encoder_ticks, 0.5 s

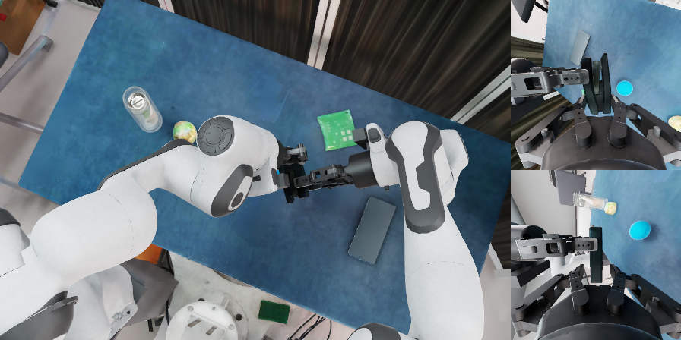R joints -32 32 40 -109 32 92 -88, 451 -38 226, -61 68 -40, 24 -33 -91, 54. L joints -23 -7 -3 -147 -32 159 98, 471 21 228, 26 -33 -91, -57 70 -42, 49. Camera 218 -64 1473, 16 11 -98, 53 -85 -1
1679,2413,2505,807,2415,3093,1046,54,1791,1966,2015,380,1683,3858,3168,49

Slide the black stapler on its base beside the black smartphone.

1670,2379,2507,765,2444,3127,1013,55,1791,1966,2015,380,1683,3858,3168,9
